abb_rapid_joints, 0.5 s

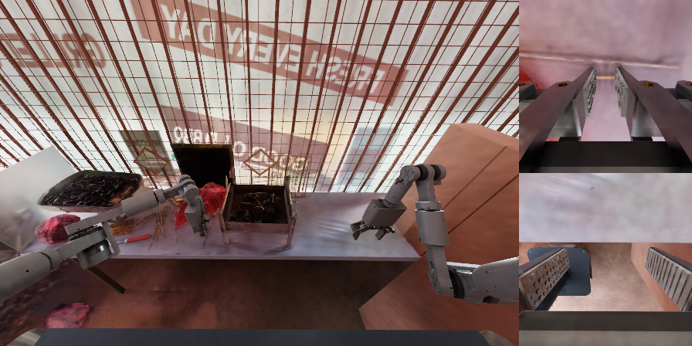R joints -76 82 118 -117 26 135 3, 430 -422 133, 0 0 -100, 0 -100 0, 81. L joints 38 82 -44 -67 -52 87 38, 533 279 16, 0 -1 -100, -100 2 0, 20. Torso joints 154. Base. Camera 55 2 747, 79 0 -61, 0 -100 0
T_ROB_R: MoveAbsJ [-76.2,82.1,118.0,-117.2,26.5,135.3,3.2], vmax, fine, tool0;
T_ROB_R: g_MoveTo 80.6;
T_ROB_L: MoveAbsJ [37.6,81.8,-43.8,-67.4,-52.4,87.0,38.5], vmax, fine, tool0;
T_ROB_L: g_MoveTo 20.4;
Set_torso [154.0];
Set_base [0.0,0.0,0.0];

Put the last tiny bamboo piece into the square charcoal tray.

T_ROB_L: MoveAbsJ [37.7,81.8,-43.7,-67.7,-52.1,87.1,38.5], vmax, fine, tool0;
T_ROB_L: g_MoveTo 16.0;
